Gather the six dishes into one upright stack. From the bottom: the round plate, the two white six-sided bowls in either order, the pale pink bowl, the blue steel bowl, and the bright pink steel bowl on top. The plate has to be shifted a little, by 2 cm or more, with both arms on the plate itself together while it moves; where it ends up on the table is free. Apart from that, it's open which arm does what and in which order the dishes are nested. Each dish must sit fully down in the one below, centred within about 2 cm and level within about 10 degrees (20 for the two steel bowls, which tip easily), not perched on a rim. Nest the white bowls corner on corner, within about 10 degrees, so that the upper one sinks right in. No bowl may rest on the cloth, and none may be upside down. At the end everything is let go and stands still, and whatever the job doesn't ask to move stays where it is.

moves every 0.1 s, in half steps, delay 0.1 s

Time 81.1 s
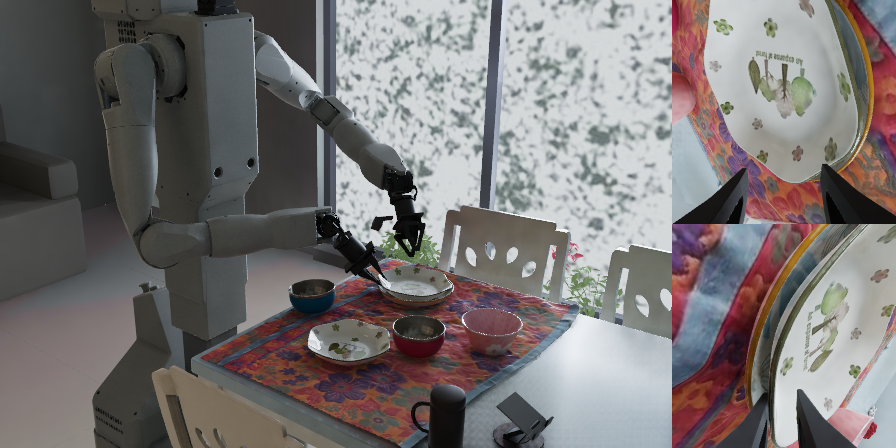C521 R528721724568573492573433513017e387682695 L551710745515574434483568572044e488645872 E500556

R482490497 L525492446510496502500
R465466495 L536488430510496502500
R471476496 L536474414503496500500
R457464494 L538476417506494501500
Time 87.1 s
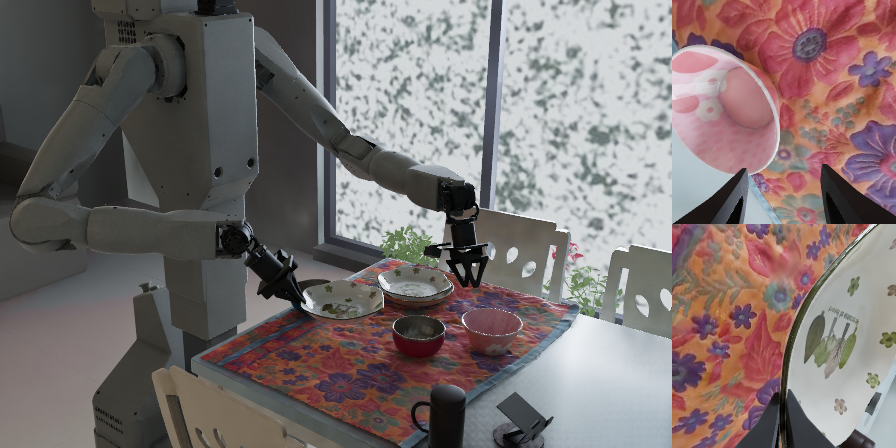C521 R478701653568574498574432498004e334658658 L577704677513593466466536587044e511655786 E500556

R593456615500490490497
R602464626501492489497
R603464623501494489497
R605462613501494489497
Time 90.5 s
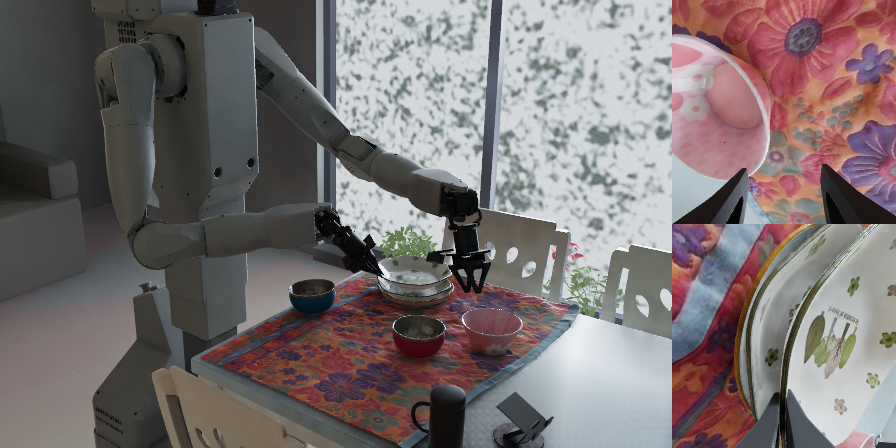C521 R527716723566574509573433511004e386681690 L579709678513594468465534587044e510655784 E500556

R495524507499498506497 L507538464
R494526508 L505534475
R495516507503498503514 L505524481500502500487
R495510504503500503514 L504520486502502499487
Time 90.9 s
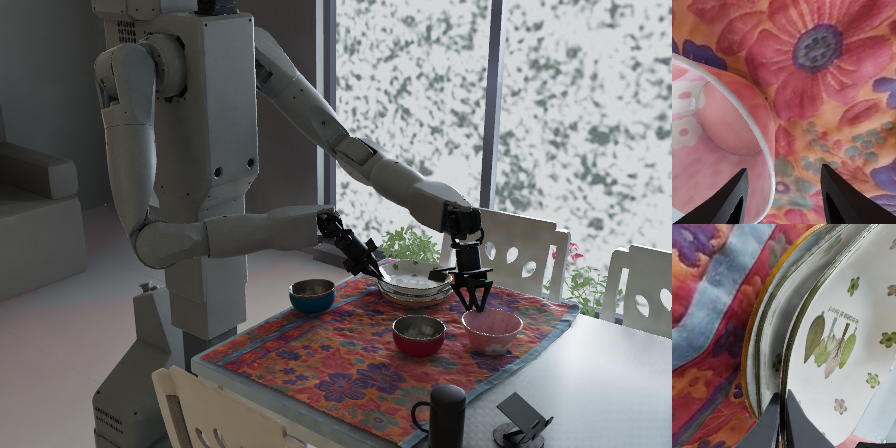C521 R528719723565576509575434512005e387681690 L580719673512594468465534587042e509654776 E500556

R493506504503500503512 L504506489500500500461
R491508505 L500496490499500498470
R478494502 L499494496500502500484
R466480499 L502496499
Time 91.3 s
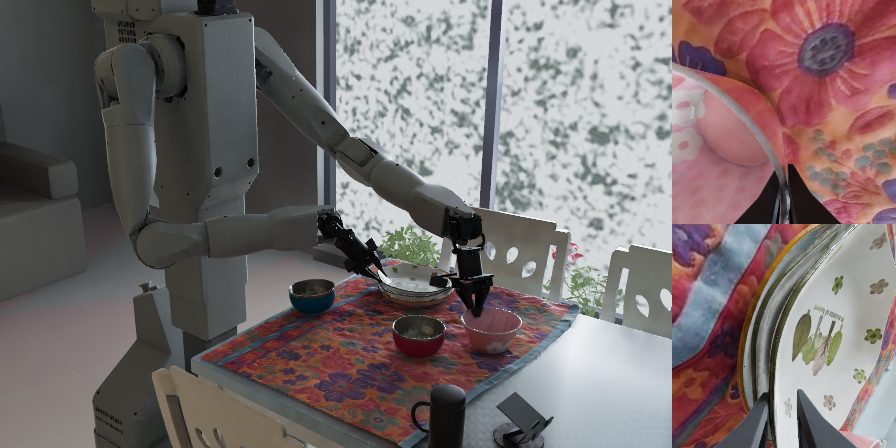C521 R528718724565575510574434512017e387680690 L581721671512594468466534587005e508653774 E500556

R453460484501502504500 L500476497
R445456467502506509500 L502460499497500500500
R465474415513516523507 L499426498
R486500375525524534507 L505394493493500498496
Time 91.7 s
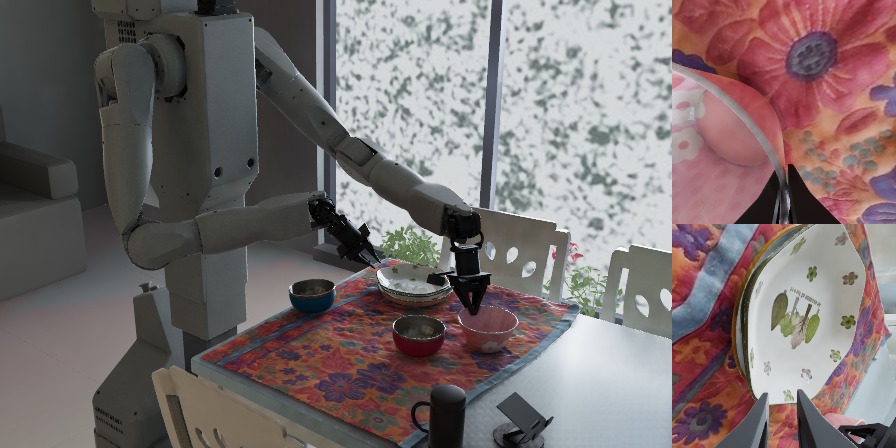C521 R523707721565576511575435508019e384680686 L578719672511595470467531589005e509653775 E500556

R501510347527528540510 L505374503495500497496
R507504344526528538506 L503370510493498495496
R508502354529526538510 L481410549495500497496
R507502357529526538507 L462452583
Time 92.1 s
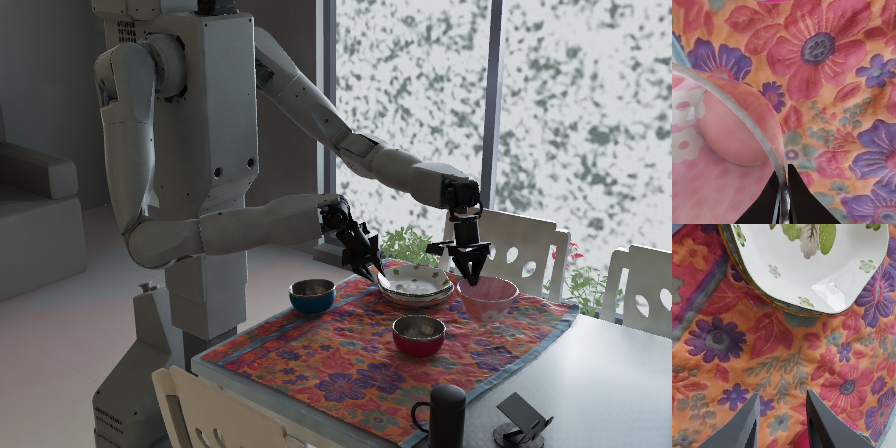C521 R523706692548586517587455481030e391676680 L577698674512594469467533588005e512653783 E500556

R510500363528526537509 L446492617
R512496369528526534506 L440514632
R508498393524520529507 L442508631
R506498412519516526500 L444494621
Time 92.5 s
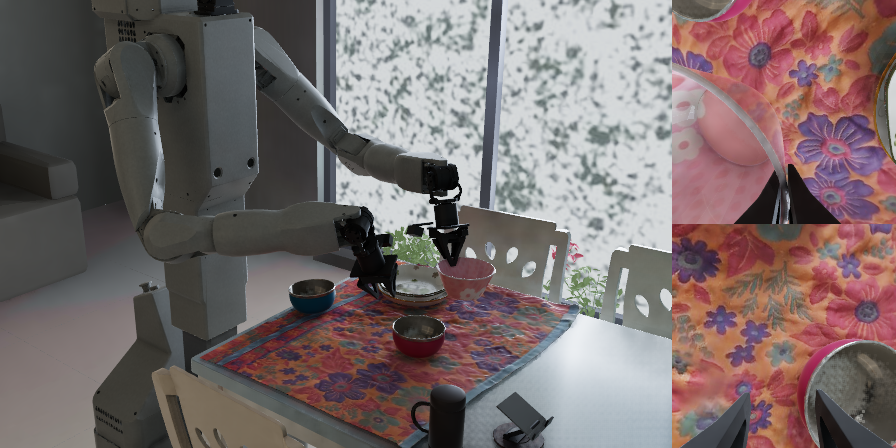C521 R526704664532591526589480458041e403669672 L566697695511594469467533588005e510658806 E500556

R499502457511508517500 L470484574
R496504483509504511500e511476475 L469492572
R492510499506502508500e498484478 L479490543
R486514483504502512500 L461490560
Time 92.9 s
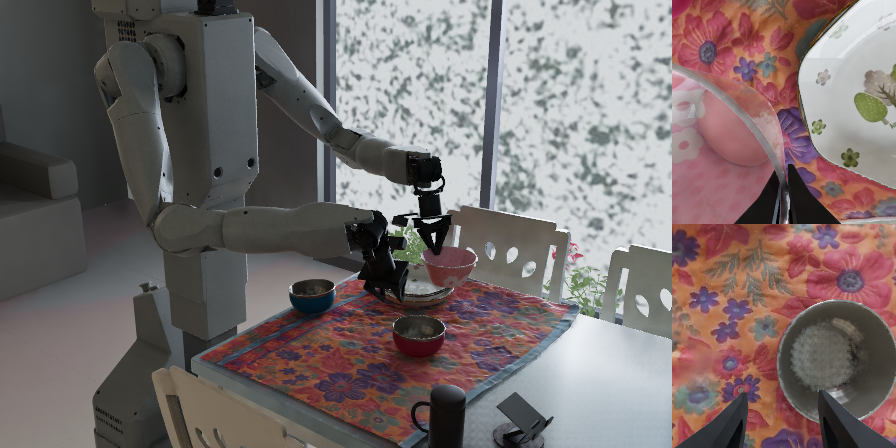C521 R529702657527591532588490453043e410663668 L559696711512594469467534588005e506659825 E500556

R483510473502504509500 L479498551
R485506481502502506500 L471498562
R483510495 L478500549
R486512501502500506500e489490483 L467500558
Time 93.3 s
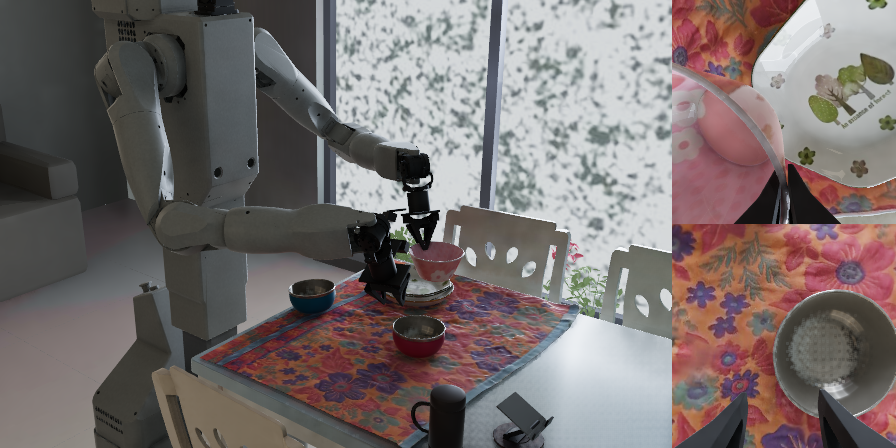C521 R529703654526591532587492451043e411662666 L553697723512594469467534588005e503658838 E500556

R486512501502500506500e489490480 L475504551
R484510493502500506500 L471506560
R488502492 L481506544
R493504498 L474506550
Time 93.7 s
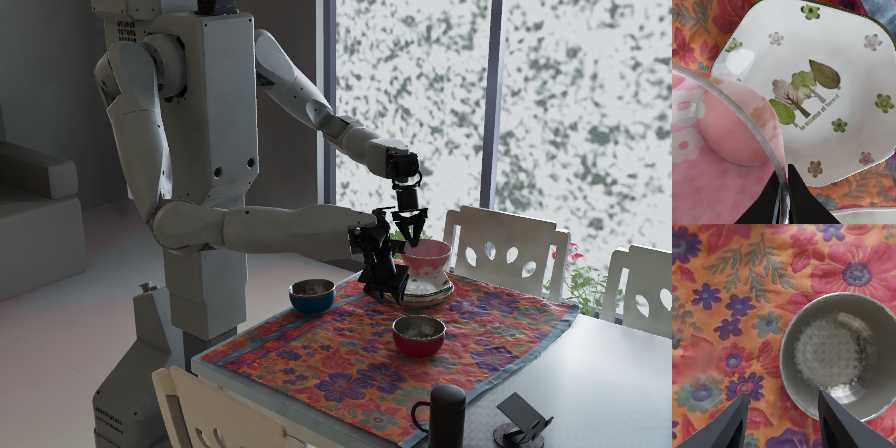C521 R528703654525591533587494451043e410661664 L547700734511594468467534588005e499655850 E500556

R495506504 L482502538
R498502504e495488484 L485514523
R500500503e495488481 L491536518
R499496493 L498530504
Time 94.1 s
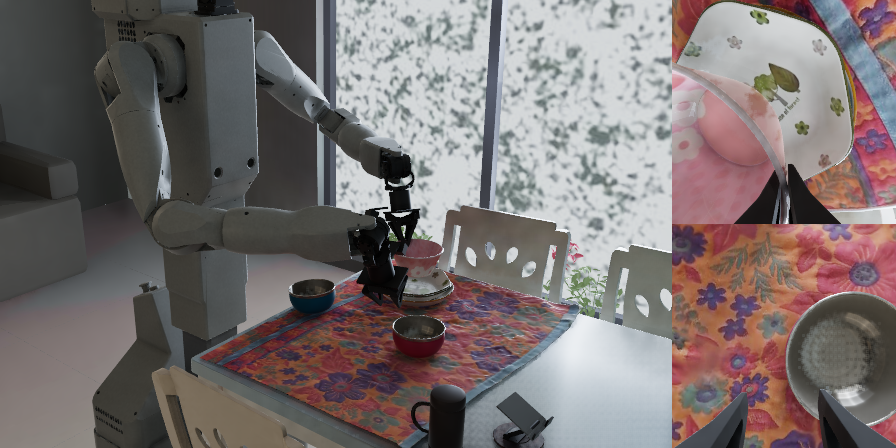C521 R527705656523591534588495452043e409660663 L544704741511594469466533588005e496652858 E500556

R501494492 L498524501
L502506493
R501500504 L507492489
L505488491
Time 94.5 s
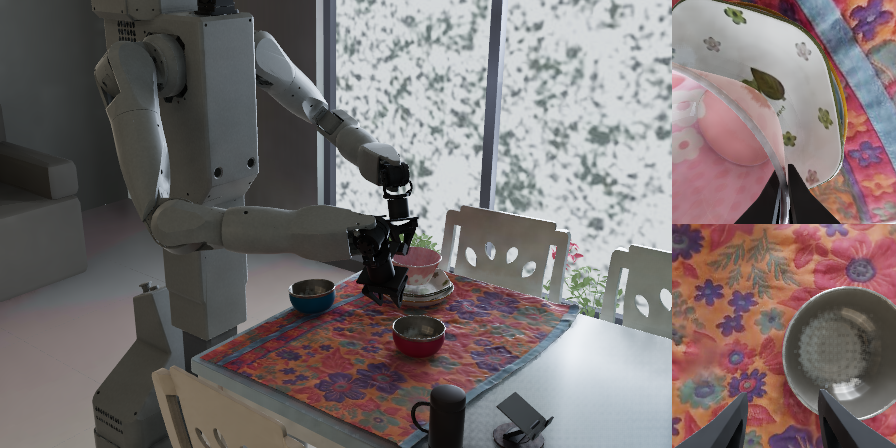C521 R527704654524591533587495451043e409660662 L543709743511595469466533588005e494652859 E500556

L505488491
L505488491
L505488491
L505488493
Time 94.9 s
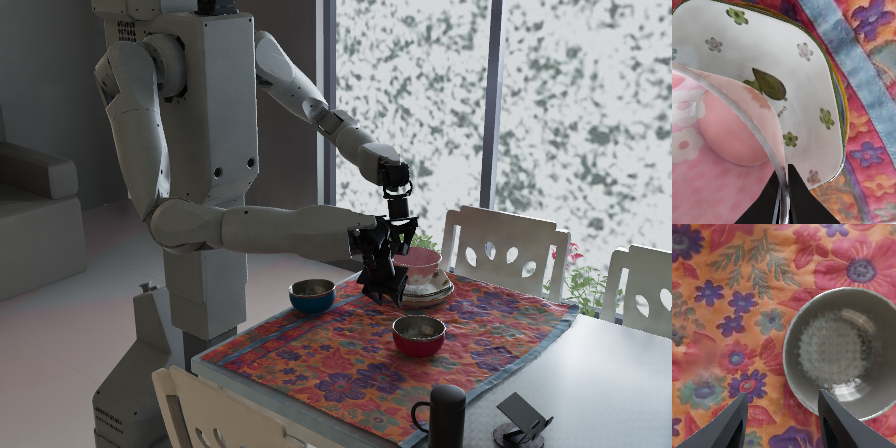C521 R527704654524591533587495451043e409659662 L543709742511594469466533588005e494652859 E500556

L503490497
L502492499
L500496497
hold
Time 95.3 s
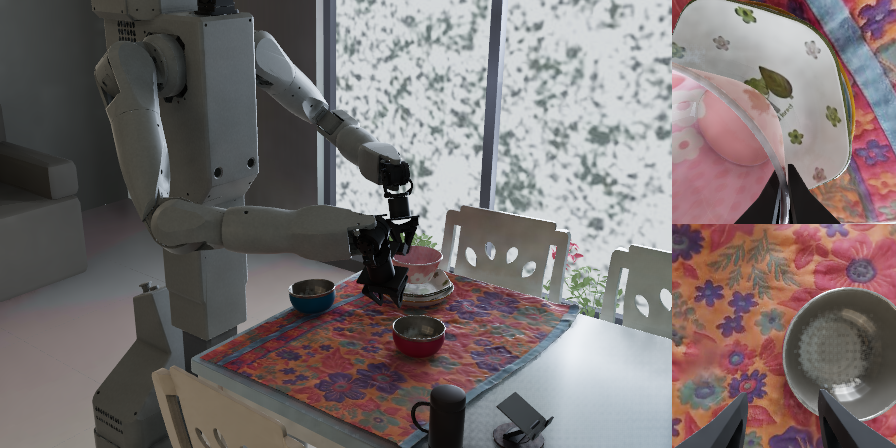C521 R527704654524591533587495451043e409659662 L544708742512594468466534588005e494652859 E500556

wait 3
L491510502503500500496
L484522505505500503496
L484528505505498503496
L490532503
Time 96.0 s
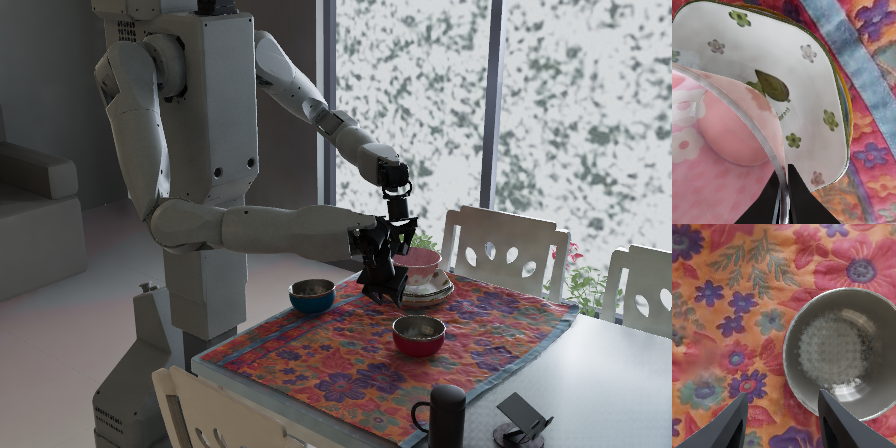C521 R527704654524591533587495451043e409659662 L542710742512594469467533588005e494653858 E500556

L497526503
L500520503
L498512504
L498508501
